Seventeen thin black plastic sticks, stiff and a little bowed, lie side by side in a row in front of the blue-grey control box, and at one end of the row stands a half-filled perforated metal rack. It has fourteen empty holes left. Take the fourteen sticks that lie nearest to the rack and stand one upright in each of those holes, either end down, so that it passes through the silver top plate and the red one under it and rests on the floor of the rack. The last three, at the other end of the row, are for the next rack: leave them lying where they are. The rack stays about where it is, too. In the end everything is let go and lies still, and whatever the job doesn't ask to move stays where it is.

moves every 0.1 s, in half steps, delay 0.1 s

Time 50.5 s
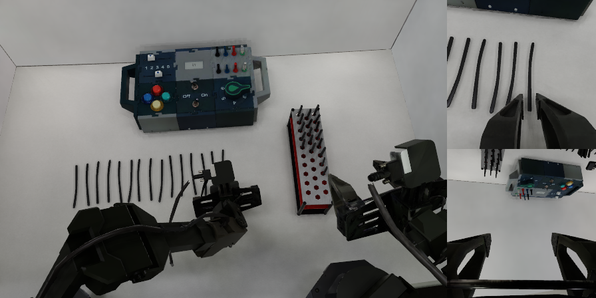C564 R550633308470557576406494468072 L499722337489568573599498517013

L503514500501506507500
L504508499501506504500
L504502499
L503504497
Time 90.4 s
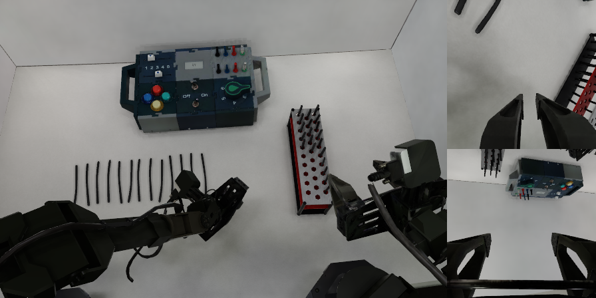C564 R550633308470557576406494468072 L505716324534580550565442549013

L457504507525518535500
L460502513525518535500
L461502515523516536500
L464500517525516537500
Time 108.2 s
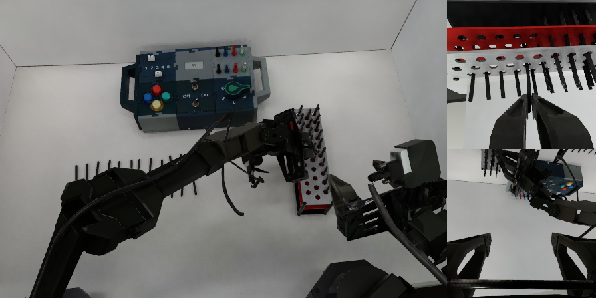C564 R550633308470557576406494468072 L551696345566574515490489599003

L499522499
L497516500
L500514500
L499516501
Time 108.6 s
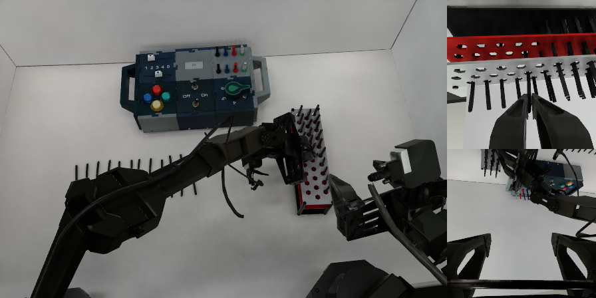C564 R550633308470557576406494468072 L551699345566574515490489599003

L499518499
L500512500
L500506500
hold
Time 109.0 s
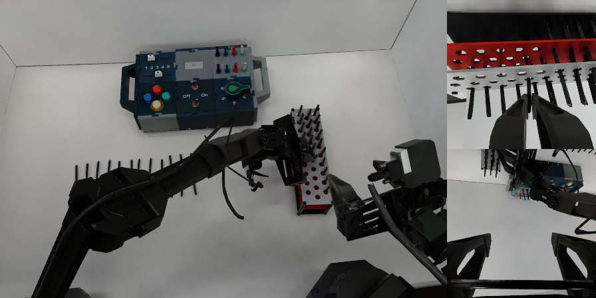C564 R550633308470557576406494468072 L551701345566574515490489599003

hold
hold
L497502500500500500514
L499500499500500500507
hold
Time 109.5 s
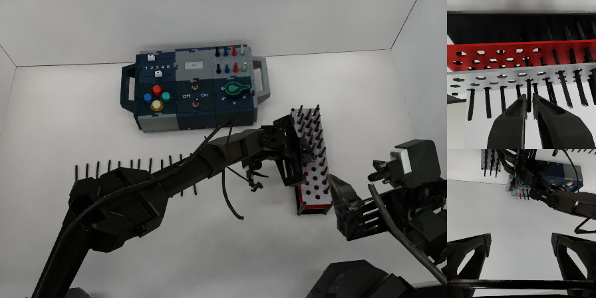C564 R550633308470557576406494468072 L551701345566574515490489599012

hold
L492492500503502500505
L482486498503502500505
L459484495513508505500
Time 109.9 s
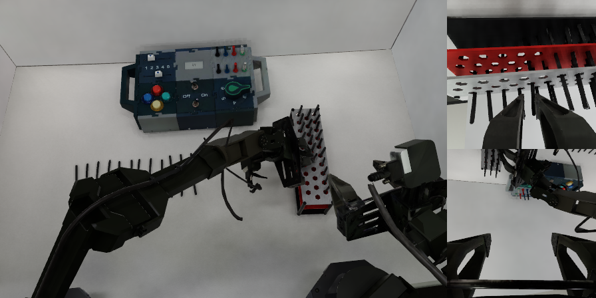C564 R550633308470557576406494468072 L550703343565575514492489599013

L441482498522512509500
L431492500529516511500
L427510495532518514500
L448506497524512511500
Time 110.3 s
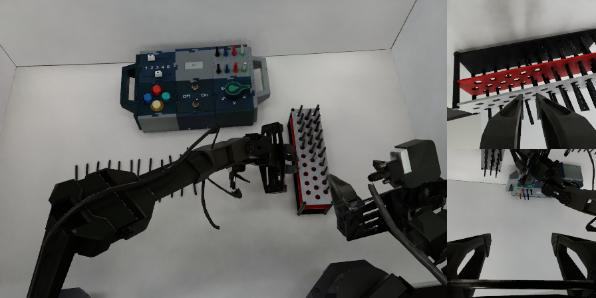C564 R550633308470557576406494468072 L539706341561577518504474596013

L448506497524510511500
L441510493527514513500
L448506497524510511500
L442510497524510513500
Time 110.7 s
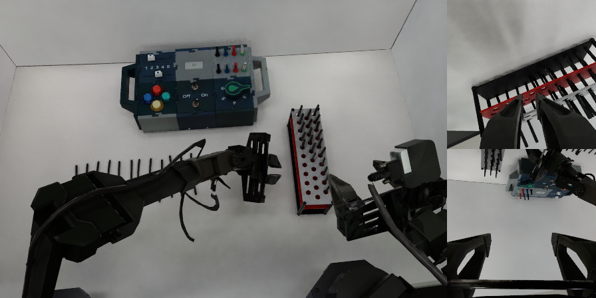C564 R550633308470557576406494468072 L530710339556579524515462591013

L434512494528514518500
L446508496522510515500
L446506496524510516500
L438512493528514521500
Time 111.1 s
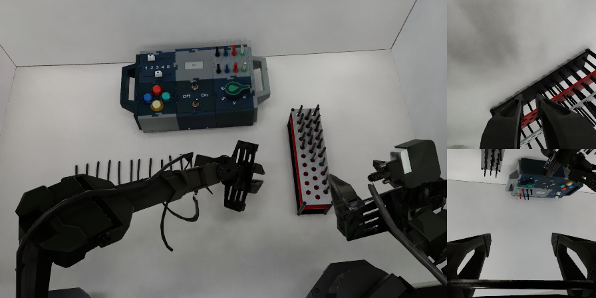C564 R550633308470557576406494468072 L520714337550581530526452584013

L431512488532518525500
L432510490532518528500
L437504491530518529500
L438500490530520532500
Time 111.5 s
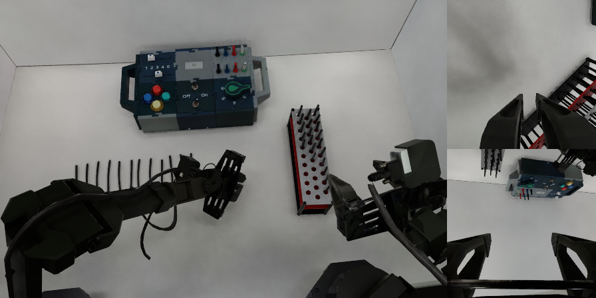C564 R550633308470557576406494468072 L508718336540582540544444570013

L444494490529518533500
L444494490527514535500
L449494490525512535500
L449494493525512535500
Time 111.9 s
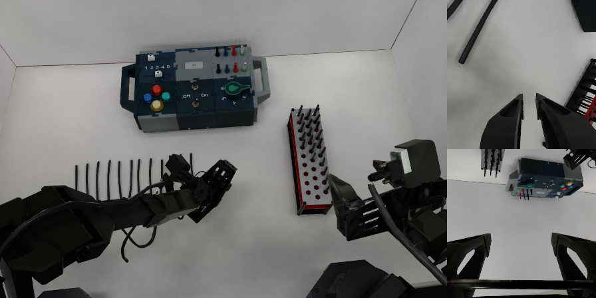C564 R550633308470557576406494468072 L498718334528582551564445554013

L453492495523514536500
L455492493520514539500
L459490498519514540500
L462494498519514540500
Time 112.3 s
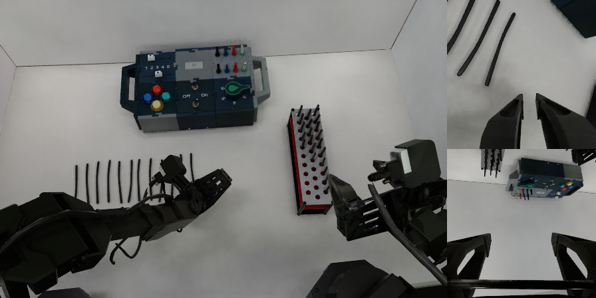C564 R550633308470557576406494468072 L490717334514579559580456540013

L465496501517512541500
L466500499516512543500
L468508498513512546500
L468516498512512547500
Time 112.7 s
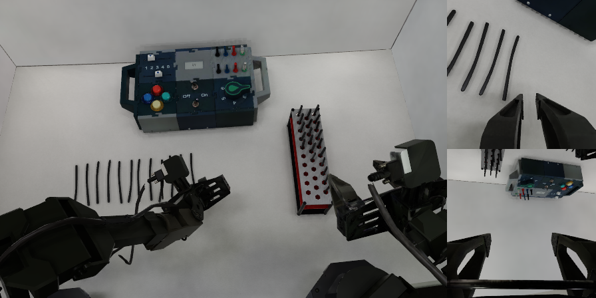C564 R550633308470557576406494468072 L484716334500575566592474530013

L475522499510512543500
L484524504510510537500
L489522505509508530500
L494516506505506520500
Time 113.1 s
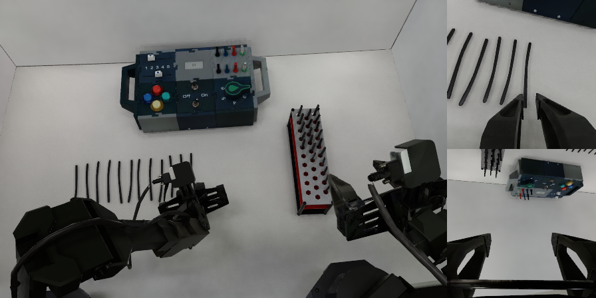C564 R550633308470557576406494468072 L480719334487569571597494523013

L500514506503504511500
L506514506503504506500
L506518506503504506500
L504518507503502506500
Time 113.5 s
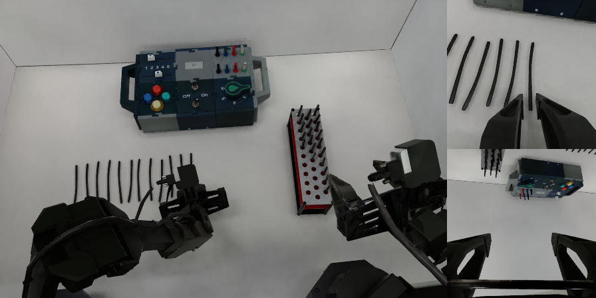C564 R550633308470557576406494468072 L479722334485568572598499521013

L506516506
L504512504
L504506502
L503502503
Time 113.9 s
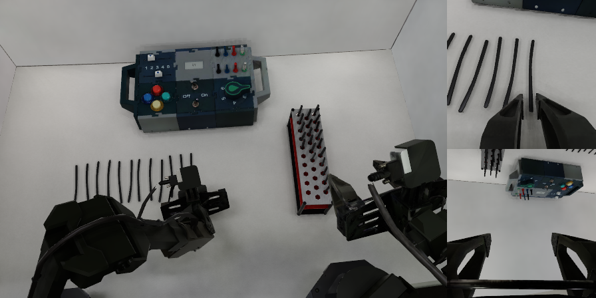C564 R550633308470557576406494468072 L480724335484568572598500521013

L504502502
L503504503
L506502503
hold
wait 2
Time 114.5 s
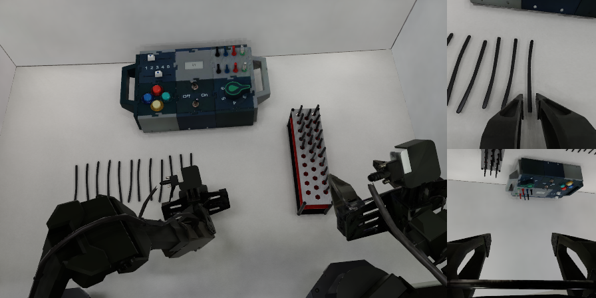C564 R550633308470557576406494468072 L480724335484567572598501521013

hold
L501506499
L501512499
L500516497
L500516500
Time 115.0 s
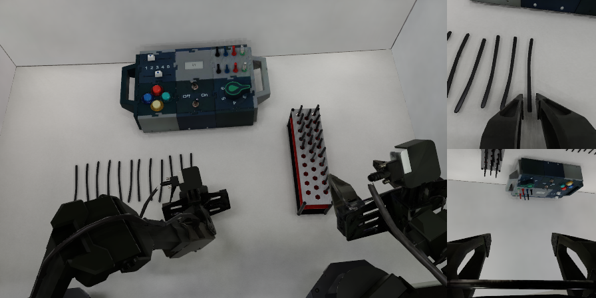C564 R550633308470557576406494468072 L480726335484567572598500521013

L500516500
L499514499
L500506500
L499506499
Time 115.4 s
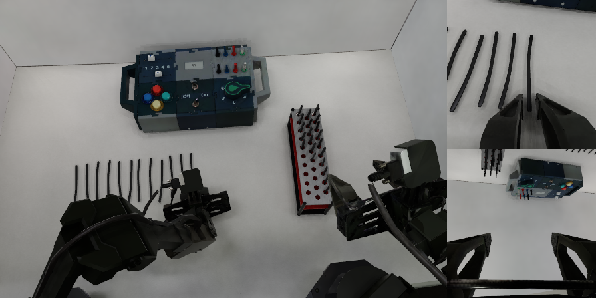C564 R550633308470557576406494468072 L480727335484567573598500521014

L499506499
L499506499
L496506498
L497506497
L497504497
L497506497
L497506497
L497506497
L497504497
L497506497
L496506498
L496504498499500501486
L497504497497500503486
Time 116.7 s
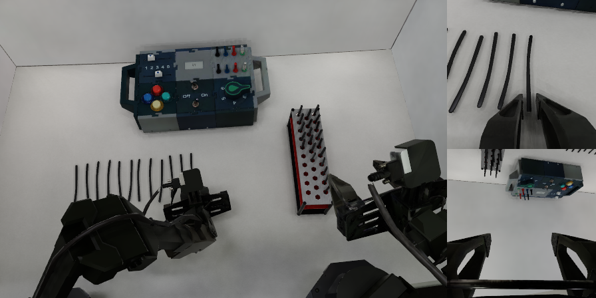C564 R550633308470557576406494468072 L480727335484566573598500521004

L497502497
hold
hold
L496502498
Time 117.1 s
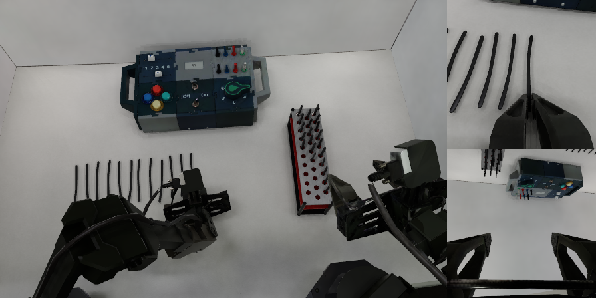C564 R550633308470557576406494468072 L480727335484566573598501521003

L499494499
L497488497
L499478496
L499468499
L496470501
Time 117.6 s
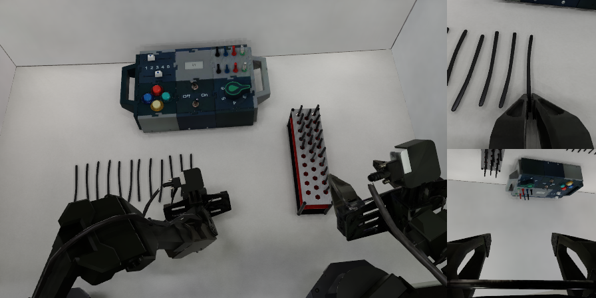C564 R550633308470557576406494468072 L480726334483568572598502521003

L500476503
L500484503
L500486503
L499486501
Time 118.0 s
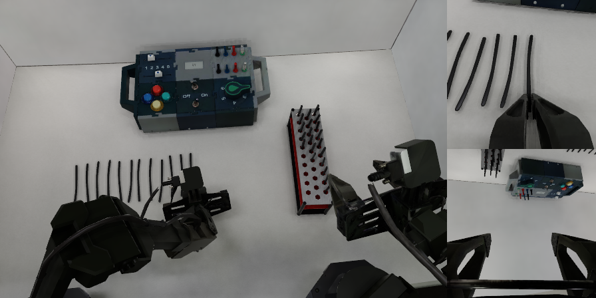C564 R550633308470557576406494468072 L480725334483568571598502521003

L500486503
L499488501
L499492501
L499496501
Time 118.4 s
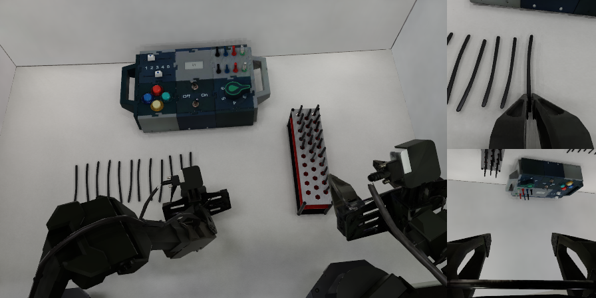C564 R550633308470557576406494468072 L480723335484567572598501521003

hold
hold
hold
L504486502500500494498
L506474500499500490498
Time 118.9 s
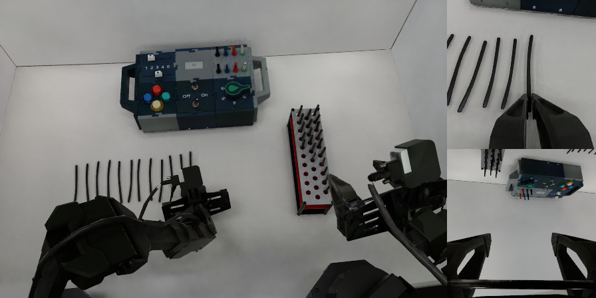C564 R550633308470557576406494468072 L480723335484567572598501521003

L514462500499496476498
L520458501497492465498
L524462499494490456498
L526470498493490455498
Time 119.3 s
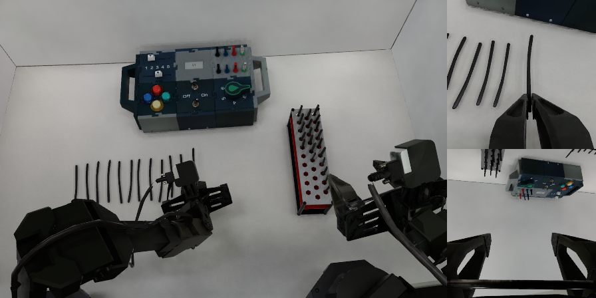C564 R550633308470557576406494468072 L484715334495570571596483524003

L524476494490492457498
L526478492488492456498
L527482491487492457498
L527486488484492460498
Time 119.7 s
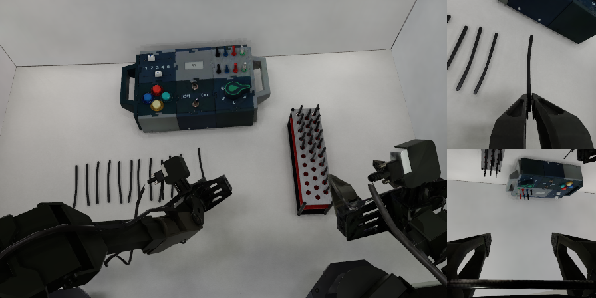C564 R550633308470557576406494468072 L489710333510574567586459532003

L529488487481492460498
L531488489480492461498
L534486492478490460498
L537484492477490461498
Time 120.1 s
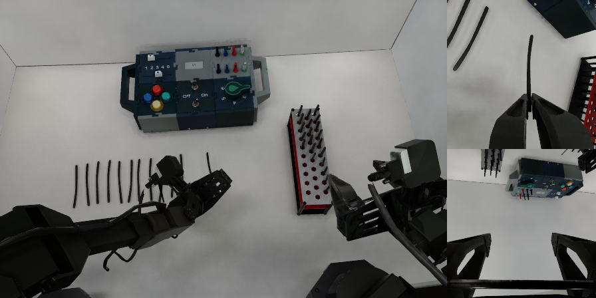C564 R550633308470557576406494468072 L494708331525576559571443542003

L541482494477490464498
L545476498478490463498
L554468504477490461498
L556464507475492463498
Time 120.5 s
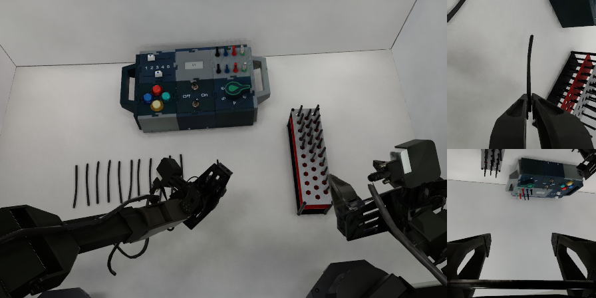C564 R550633308470557576406494468072 L501704329539577550553437556003

L558460511474490464498
L559458510471488464498
L562454513470488465498
L565452516468490467498
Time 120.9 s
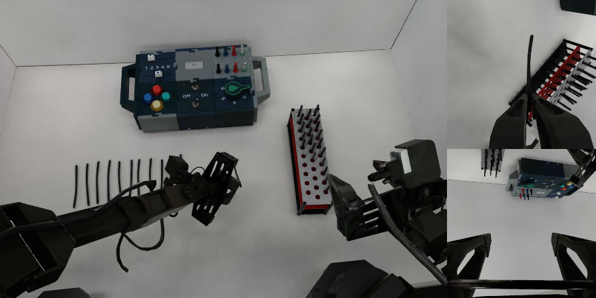C564 R550633308470557576406494468072 L510698329552576540534439571003

L563448520470492471498
L565448521468492472498
L566450523465490475498
L567448524464490476498
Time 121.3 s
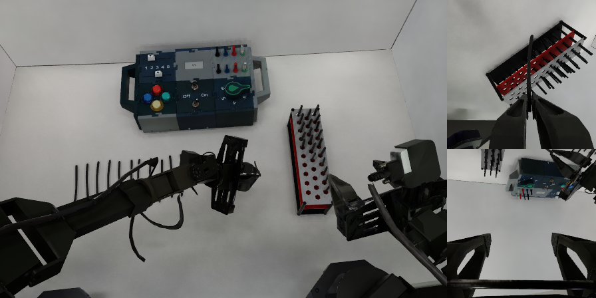C564 R550633308470557576406494468072 L521688331563572529518450584003

L570448522462492481498
L570446522459492483498
L572452520458490488498
L573454522458490490498
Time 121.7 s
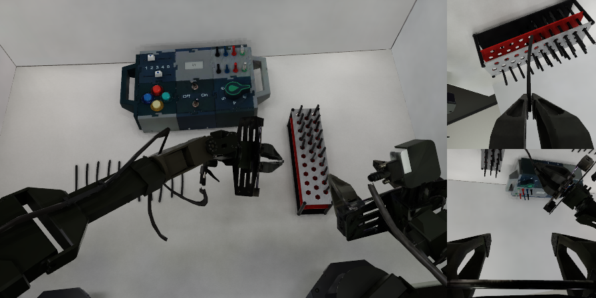C564 R550633308470557576406494468072 L532678334569571516507471595003

L572468520459490495498
L566476520462490498498
L552486514472494499498
L545494512476494501498
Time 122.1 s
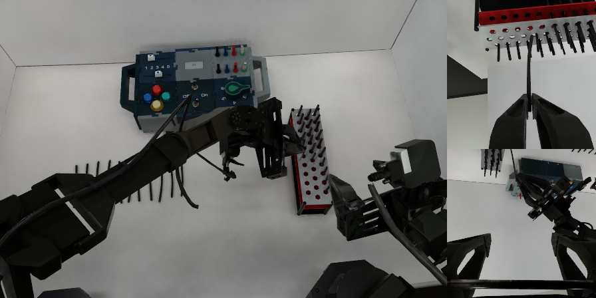C564 R550633308470557576406494468072 L542674338569572506499493600003

L541500511477492502498
L539500509480492502498
L535500508484494501498
L530500505486496500498
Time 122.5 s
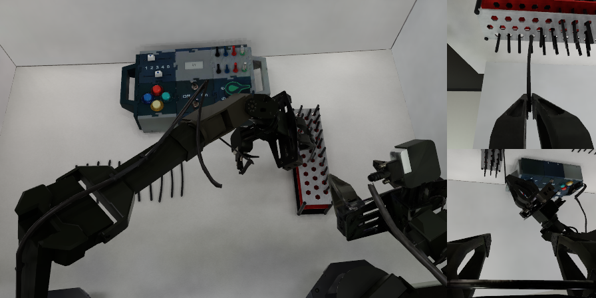C564 R550633308470557576406494468072 L547674340568574501494504600003

L523504503489498500498
L521506502492498500498
L521508502492498500498
L520510503492498500498
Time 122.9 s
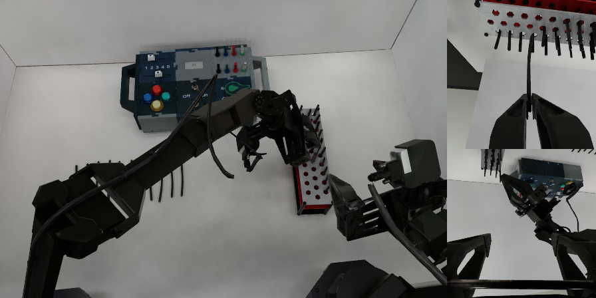C564 R550633308470557576406494468072 L549675341567574499491509599003

L517504500
L513502499
L510498499
L510498496
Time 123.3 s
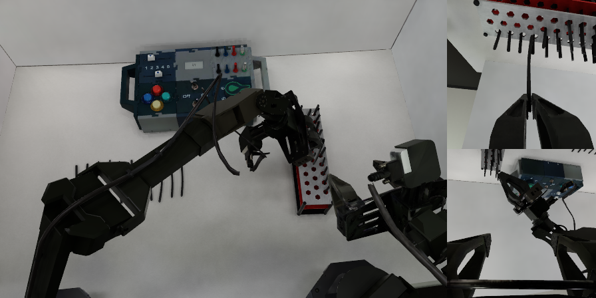C564 R550633308470557576406494468072 L550676341567574498491510599003

L510496496
L509496497
L509498497
L506498497
L504498499
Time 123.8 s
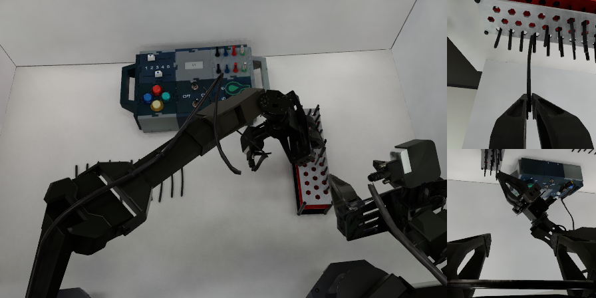C564 R550633308470557576406494468072 L551676341567574498491511599003

hold
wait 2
L500508500
L499512499
L499518499
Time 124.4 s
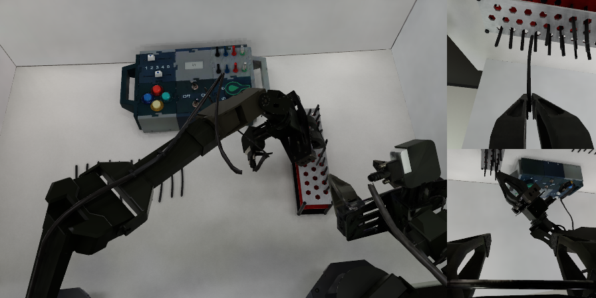C564 R550633308470557576406494468072 L552676341568574497491512599003

L496522501
L493526501499498501498
L493526501
L493524498
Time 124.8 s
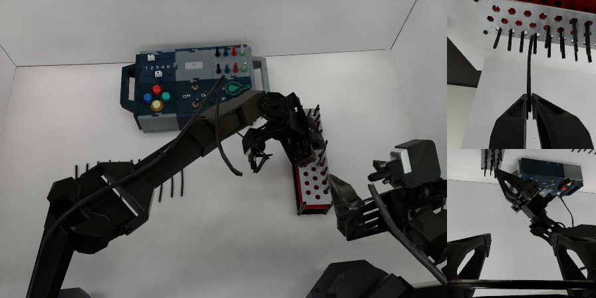C564 R550633308470557576406494468072 L552678341568573498490512599003

L493520498
L493512498
L493512501
L493510501
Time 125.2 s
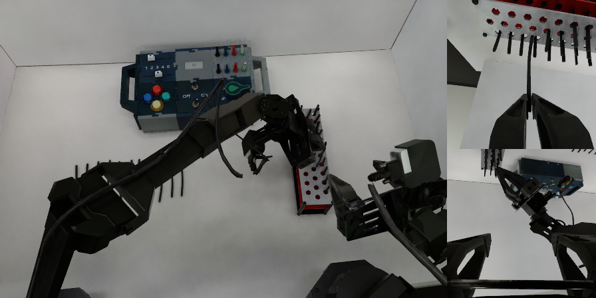C564 R550633308470557576406494468072 L552679341568573498490512599003

L496508501
L497506500
L497504500
hold
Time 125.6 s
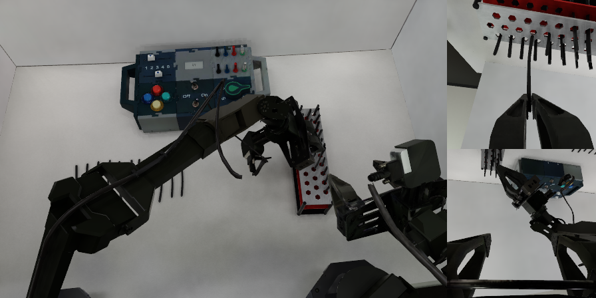C564 R550633308470557576406494468072 L551681341567574497490512599003

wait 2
L499504501
L499510501
L500514503
L500516503
L499512501
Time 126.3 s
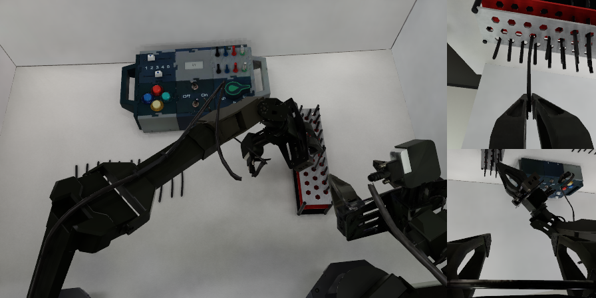C564 R550633308470557576406494468072 L551683341567574497491512599003

L499508501
hold
hold
hold
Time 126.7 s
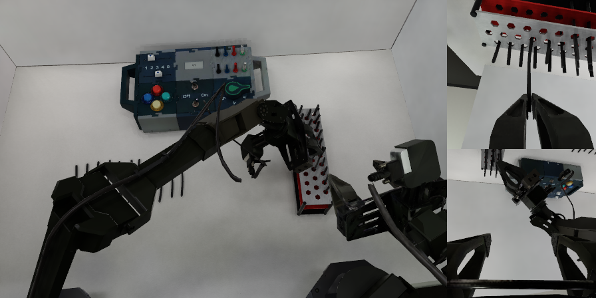C564 R550633308470557576406494468072 L551684341567574497491512599003

hold
L500508503
L498516504
L499524501
L497528503
L499532501
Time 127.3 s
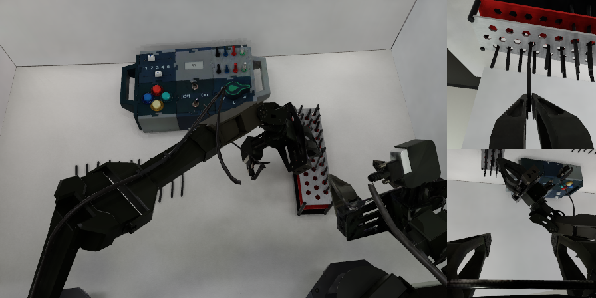C564 R550633308470557576406494468072 L551687341567574497491512599003

L501532501
L501534501
L500536500
L497528500
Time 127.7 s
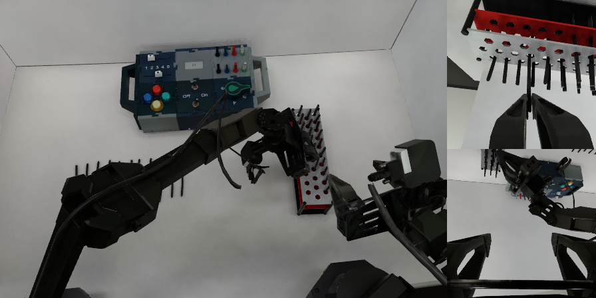C564 R550633308470557576406494468072 L551693341567574497491512599003

L499522501
L500520500
L500520500
L499518501
